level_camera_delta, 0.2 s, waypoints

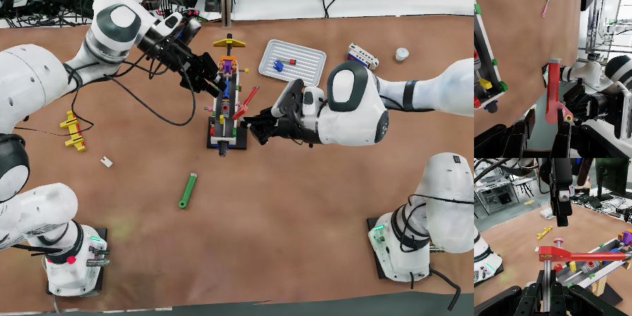R 29 831 499, -80 50 33, 46 17 87, 12. L -47 793 580, 77 50 -39, 53 -85 -4, 35. Camera 1221, 0 90 43, 100 0 0

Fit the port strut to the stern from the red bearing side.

R478493493497494501488 L500500500500500500501
